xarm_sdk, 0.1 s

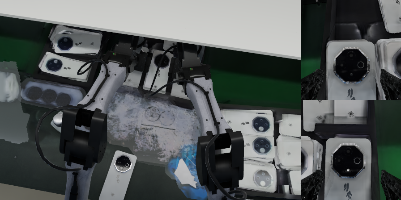R 588 -62 56, 55 -5 -83, -9 -100 0, 85. L 611 134 53, 58 -5 -81, -13 -99 -3, 85. Camera 102 3 951, 36 5 -93, 15 -99 0
right.set_servo_cartesian([588.5, -62.2, 55.7, 180.0, -33.7, -4.9])
right.set_gripper_position(773)
left.set_servo_cartesian([611.3, 133.6, 52.7, -178.2, -35.5, -8.3])
left.set_gripper_position(773)

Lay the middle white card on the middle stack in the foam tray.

right.set_servo_cartesian([549.2, -81.3, 94.3, 180.7, -34.7, -5.3])
right.set_gripper_position(767)
left.set_servo_cartesian([561.5, 131.1, 84.3, -178.7, -35.4, -8.0])
left.set_gripper_position(771)
